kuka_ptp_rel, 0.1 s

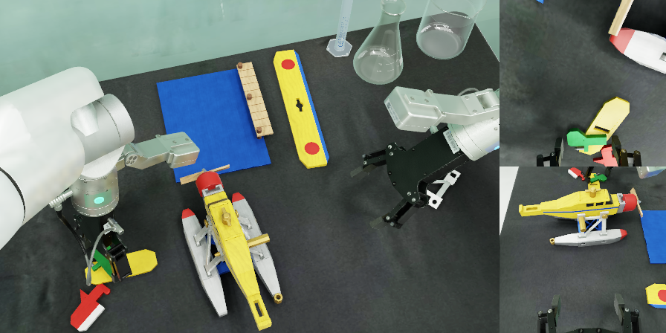R joints 57 55 -65 -75 31 6 72, 444 -182 113, -1 72 -69, 100 2 1, 69. L joints -94 11 132 -57 -61 56 -47, 483 181 24, -11 14 -98, -87 -50 3, 63. Camera 98 64 821, 51 -12 -85, -23 -97 0

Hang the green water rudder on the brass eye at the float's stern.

R: GRIP(70.6)
L: PTP_REL {A1 0.15, A2 -0.09, A3 0.00, A4 0.16, A5 0.01, A6 -0.02, A7 0.00}
L: GRIP(62.8)
